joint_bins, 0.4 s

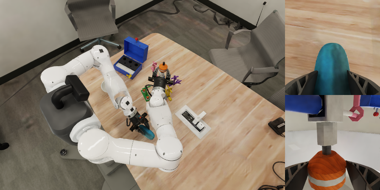R joints 1 -43 -25 -107 -98 23 20, 550 11 335, 76 65 1, -65 76 0, 53. L joints 11 -70 28 -112 -85 17 21, 278 -175 88, 15 -70 -70, -98 -22 2, 39. Camera 44 -447 1146, 31 41 -86, 79 -61 0

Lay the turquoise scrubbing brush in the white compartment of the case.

125 126 127 130 126 130 129 143 128 128 128 128 128 128 128 100
